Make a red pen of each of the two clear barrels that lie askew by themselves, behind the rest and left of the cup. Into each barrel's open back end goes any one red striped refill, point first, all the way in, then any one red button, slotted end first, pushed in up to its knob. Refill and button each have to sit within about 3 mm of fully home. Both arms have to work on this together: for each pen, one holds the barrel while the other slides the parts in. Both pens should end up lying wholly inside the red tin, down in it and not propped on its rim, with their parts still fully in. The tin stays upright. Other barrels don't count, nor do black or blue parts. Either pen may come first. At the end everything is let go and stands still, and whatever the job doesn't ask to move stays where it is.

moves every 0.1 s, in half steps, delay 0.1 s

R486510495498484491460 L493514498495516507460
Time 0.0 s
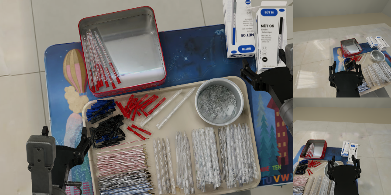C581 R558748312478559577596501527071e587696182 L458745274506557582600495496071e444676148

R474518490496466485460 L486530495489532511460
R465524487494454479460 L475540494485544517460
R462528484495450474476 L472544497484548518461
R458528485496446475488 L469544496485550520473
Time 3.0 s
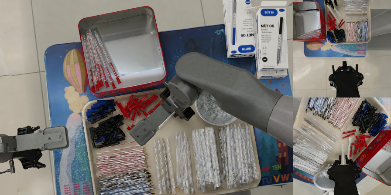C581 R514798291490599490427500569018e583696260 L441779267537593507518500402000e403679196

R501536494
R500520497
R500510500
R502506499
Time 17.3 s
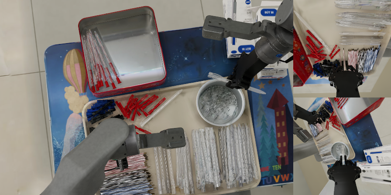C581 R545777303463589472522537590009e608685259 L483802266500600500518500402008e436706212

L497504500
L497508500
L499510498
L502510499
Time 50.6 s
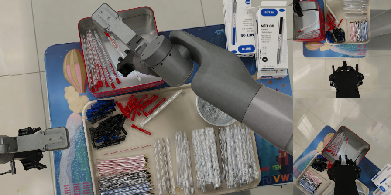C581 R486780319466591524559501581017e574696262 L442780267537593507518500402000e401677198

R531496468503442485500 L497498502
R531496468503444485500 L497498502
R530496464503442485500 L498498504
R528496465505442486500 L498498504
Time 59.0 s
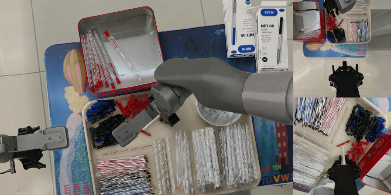C581 R506803288490599490434501575012e570683277 L441780267537593507518500402000e401677198

R498502501500500500493
R498502501500500500493
R498466497498504501493
R495432494496510501493
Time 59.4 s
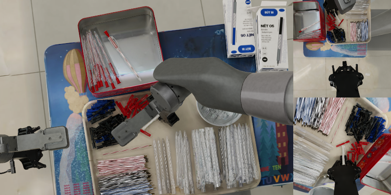C581 R506803288490599490434501575009e571682277 L441780267537593507518500402000e401677198

R494398499491522502493
R496380501488534504493
R532412518484544505493 L530506499499500508500
R567452534481548505493 L560510499497500515500
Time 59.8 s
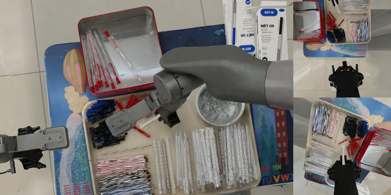C581 R506784287487598484450507586009e582676280 L441780267535593507519500402000e401678198

R595478543478552502493e592500468 L603514498496502518500
R596486539477552503493e586504461 L616516498496502524500
R595490537478554504493 L631516499494502522500
R599490542480554503493 L632516500494502522500
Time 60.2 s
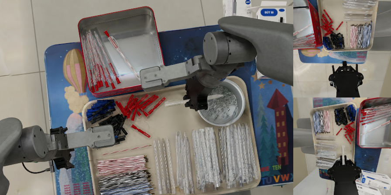C581 R524779294477594476484521596009e599675275 L458784267518598503520500402000e409687203

R588490538481548502493 L625526501496502521500
R581492535481544502493 L617536500498502520500
R561494526486534501493 L586552499497502512500
R547496521490524500493 L558564500498502504500
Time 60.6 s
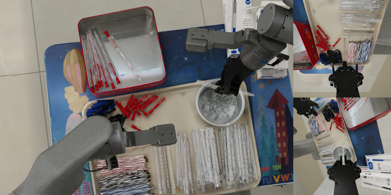C581 R541777301466590472515534593009e609673270 L481791267502600501520500402000e424700215

R522496508494512502493 L526558500
R509498505 L519544495
L508524497
L506506498e514506492
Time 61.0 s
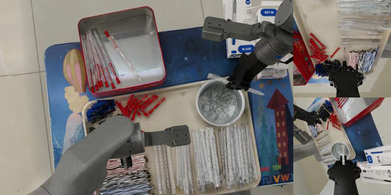C581 R545777303464589472522537590009e611673269 L486801267500600500519500402000e433705217

L504500499e509504493
L506500495
L505500496
L506500498
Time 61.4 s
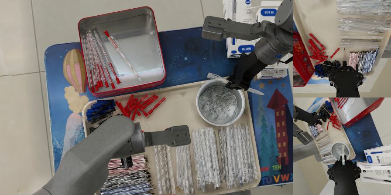C581 R545777303463589472522538590009e611673269 L486801267500600500519500402000e435705216

L506500498
L506500498
L504500499
L504500499
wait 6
L502500499500500500514
L502500499500500500509
L500500500500500500506
hold
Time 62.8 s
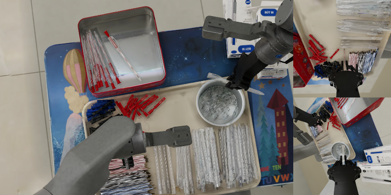C581 R545777303463589472522538590009e611673269 L487801267501600500519500402009e435705216

hold
hold
L498504497
L495508494
L495506494
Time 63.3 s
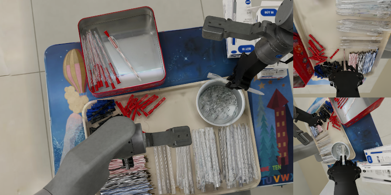C581 R545777303463589472522538590009e611673269 L487802267501600500519500402008e435705216

L496502498
L496504501
L496508501
L497510500
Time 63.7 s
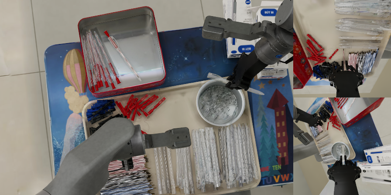C581 R545777303463589472522538590009e611673269 L486803266501600500519500402008e435705215

L500510500
L500506500
Le509504495
Le508504494
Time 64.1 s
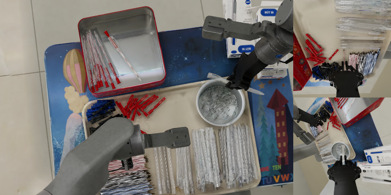C581 R545777303463589472522538590009e611673269 L486804266501600500519500402007e436706215

L499504498
L499502498
L498502497
L498504497
L498502497
L498502497
L498504497
L498502497
L498502497
L498504497
L499504498500502503495
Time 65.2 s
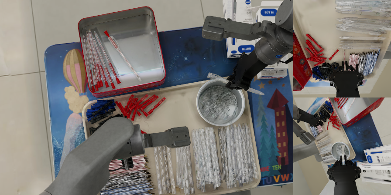C581 R545777303463589472522538590009e611673269 L486804267501600500520500402007e436706214

L499504498500502503495
hold
L497502500
L497502500
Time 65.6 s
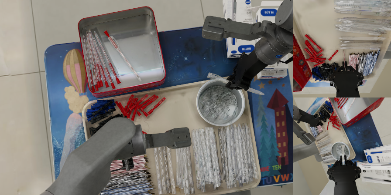C581 R545777303463589472522538590009e611673269 L486804266500600500519500402002e436706214

L497502500500500500506
L496466501506504501500
L496430501510510503500
L508404519522520506500
L518394542532526505500e462480507
L538418577535528503500e493494526
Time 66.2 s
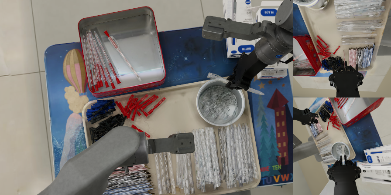C581 R545777303463589472522538590009e611673269 L487790269498599511509511401002e430703215

L549450604534528504500
L554462618535530506500
L554462618535528506500
L553464616532528505500
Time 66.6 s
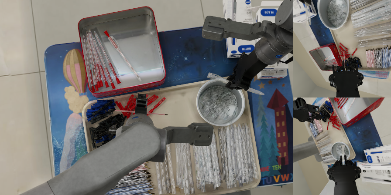C581 R545777303463589472522538590009e611673269 L496779290500593536488536407002e433703223

L554464618533528507500
L554470598529522505500e541504536
L558478574524518504500e544504527
L554492534512510503500
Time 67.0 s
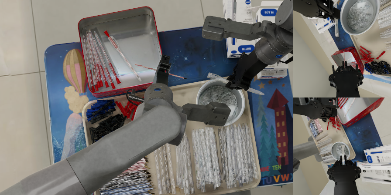C581 R545777303463589472522538590009e611673269 L508772311505583555471554421002e440703232

L548500503
L528502493
L509500498
hold
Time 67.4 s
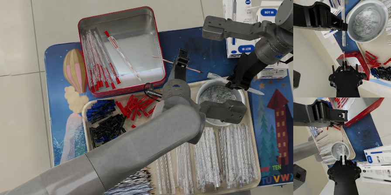C581 R545777303463589472522538590009e611673269 L516772313506581558468557424002e446704234

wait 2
L505502496
L512504493
L515502493
L511502494
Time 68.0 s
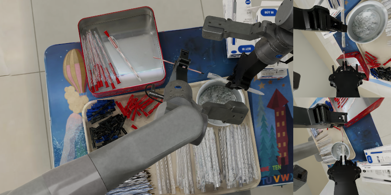C581 R545777303463589472522538590009e611673269 L517772313506581558468557424002e447704234

L504502499
L502502499
hold
hold
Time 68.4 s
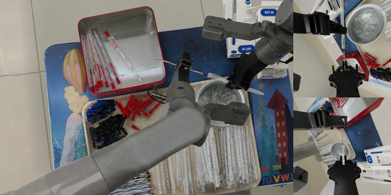C581 R545777303463589472522538590009e611673269 L518772313506581558468556424002e448704234

hold
L506500498
L512500496
L518502494
L521502494
L533504490
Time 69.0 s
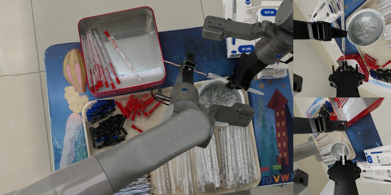C581 R545777303463589472522538590009e611673269 L520772312506581558468557424002e450705234

L543508487
L543508484
L540506486
L522504493
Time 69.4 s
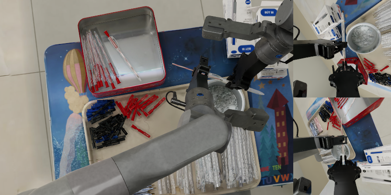C581 R545777303463589472522538590009e611673269 L528774309506581558468556424002e456705235

L508502497
hold
hold
hold
L498500501500500500514
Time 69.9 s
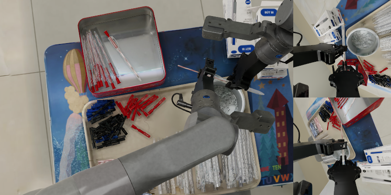C581 R545777303463589472522538590009e611673269 L530774309506581558468556424002e458706235

L498500501500500500509
L498500501500500500505
hold
hold
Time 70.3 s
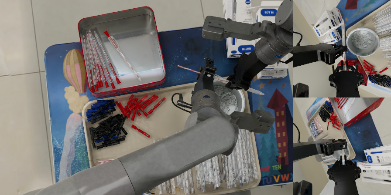C581 R545777303463589472522538590009e611673269 L530774309506581558468557424011e457706235

hold
L495488494
L490478487
L450484501
L411494516
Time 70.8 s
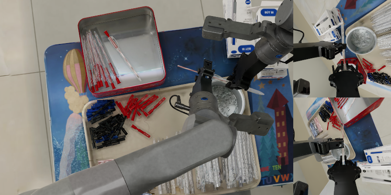C581 R545777303463589472522538590009e611673269 L528772307506581558468556424011e454705234

L398500522
L409498520
L453514521
L489530524
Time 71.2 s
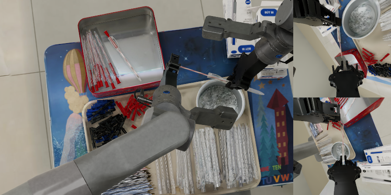C581 R545777303463589472522538590009e611673269 L509773312506581558468557424011e442704232

L522524508
L533510494
L545502485
L549502482
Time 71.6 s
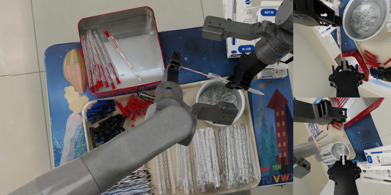C581 R545777303463589472522538590009e611673269 L513776313506581558468557424011e445705233

L552500482
L550500483
L550504483
L549506482
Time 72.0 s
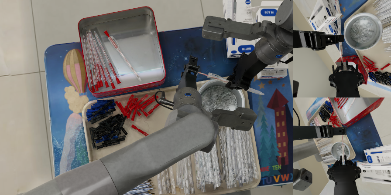C581 R545777303463589472522538590009e611673269 L523776310506581558468557424011e452706233

L537506486
L525504490
L513502495
L509500495
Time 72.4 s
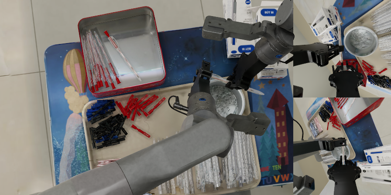C581 R545777303463589472522538590009e611673269 L529777308506581558468556424011e456706233

L474488493496502501500
L442478487491504502500
R503492500505500516493 L418496467474510505500
R503484500512500534493 L416518441456516509500
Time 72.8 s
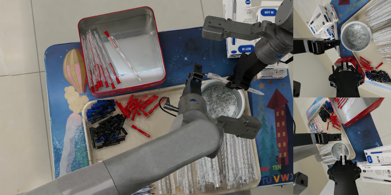C581 R544775303459587473520537591009e613673267 L520776302507587548463547420011e448704234

R512484496514502540493 L411522438453516511500
R509484493513502543493 L412522437453516511500
R511488494510500535493 L416536439456516512500
R512492496508500527493 L418550440457516511500e464474523
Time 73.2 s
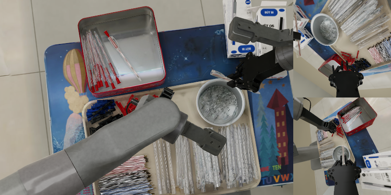C581 R545772303437575481510533594009e619673260 L505781289504598518451517414011e437701236

R506498498503502513493 L437568455472508507500e481484518
R505504496 L456576476489504506500
L479566476495502504500
L492550481
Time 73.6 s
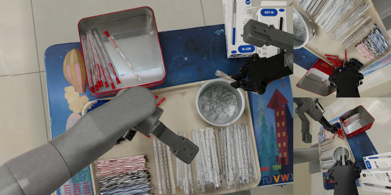C581 R546771303430569483508532595009e620673258 L493795281500600501446501416011e434698238

L500526490
L501508494e501498507
Le499496508
hold
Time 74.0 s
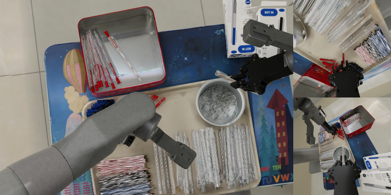C581 R546771303430569483508532594009e620673258 L493800279500600500446500416011e435699237

hold
hold
L500506503
L501512504
L501508502
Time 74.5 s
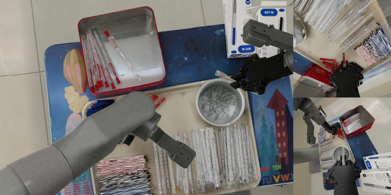C581 R546771303430569483508532594009e620673258 L492800279500600501446500416011e435699238

hold
L502506499
L502510499
L503512498
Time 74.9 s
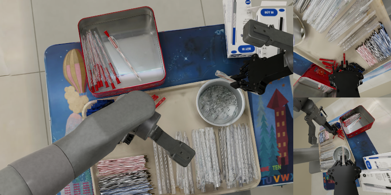C581 R546771303430569483508532594009e620673258 L492802280499600501446500416011e436699238

L503514495
L503510495e502496509
L502504496e500496510
hold
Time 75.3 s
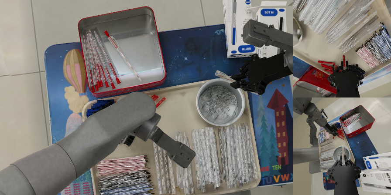C581 R546771303430569483508532594009e620673258 L492803279500600500446500416011e437699238

hold
hold
R500508500495500484493 L500502500500498500489
R498516501490500465493 L500504500500498500489
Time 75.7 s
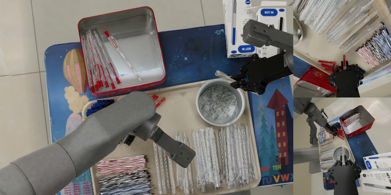C581 R547772302432571482510533594009e620673259 L492803279500600500446500416009e437699239

R489512506491498459493 L502502499499500498495
R489512506488496459493 L502502499499500498495
R491510505490498465493 L500466500504496499495
R491508507495498474493 L500432500510494497495
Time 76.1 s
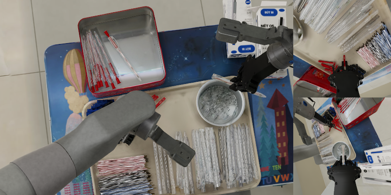C581 R546776302455586474520538590009e615673265 L492802280500600501447501415006e436699239

R497504505497498487493 L516406518524486491495
R497500505 L528394539534478488495e456480489
R504500505 L555418564539476485495e493498498
L569448588542476485495
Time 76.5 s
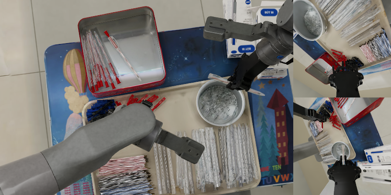C581 R546777303463589472523538590009e611673268 L496785286504598520459520411006e429697236

L578460594540474486495
L577462592540474486495
L578470574534478488495
L575482550525482490495
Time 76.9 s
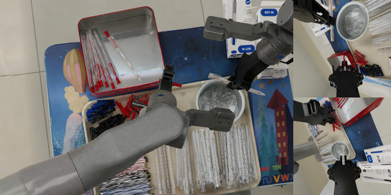C581 R546777303463589472523538590009e611673268 L511775306506586550478550417006e439701236

L566494519512492493495
L552504495e553516484
L527504492e530512484
L511506491
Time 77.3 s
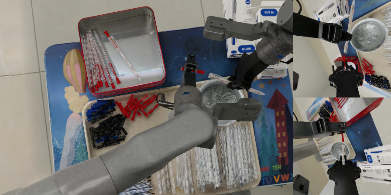C581 R546777303463589472523538590009e611673268 L523774310507581558484559421006e450705235

hold
hold
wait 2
L506498498
L509498498
